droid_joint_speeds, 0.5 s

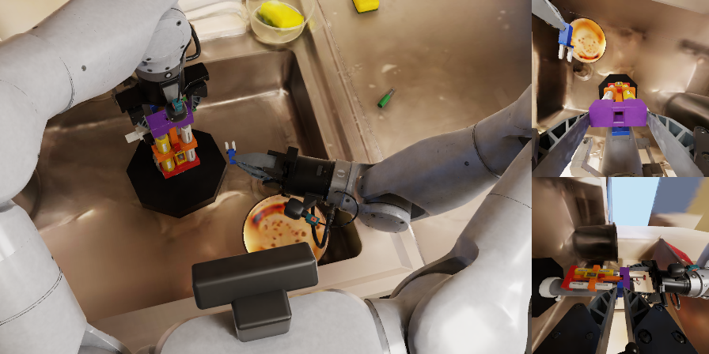R joints 24 -42 -76 -123 -12 7 -59, 349 -25 314, 45 89 3, -3 -2 100, 7. L joints -48 -81 55 -86 -36 -31 -58, 447 75 338, 5 4 -100, -26 97 2, 73. Camera -71 19 1115, 43 -9 -90, -21 -98 0

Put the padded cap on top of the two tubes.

[0.00, 0.00, 0.00, 0.00, 0.00, 0.00, 0.00, 1.00, 0.03, 0.00, 0.01, -0.01, 0.03, 0.02, 0.03, 0.61]
